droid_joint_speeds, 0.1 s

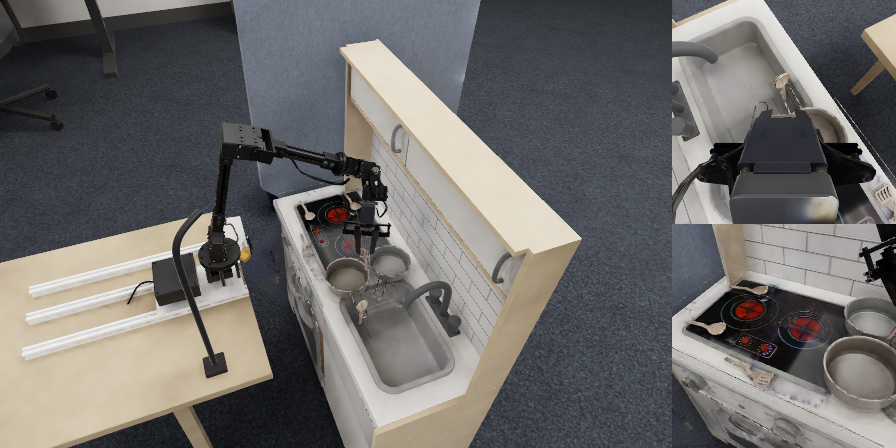R joints -8 15 9 -36 82 121, 295 -131 129, -27 -57 -78, -89 46 -2, 24. Camera 11 -735 864, 24 67 -71, 94 -34 0

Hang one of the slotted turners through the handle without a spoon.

[0.03, 0.40, -0.39, -0.37, 0.54, 0.38, 1.00]
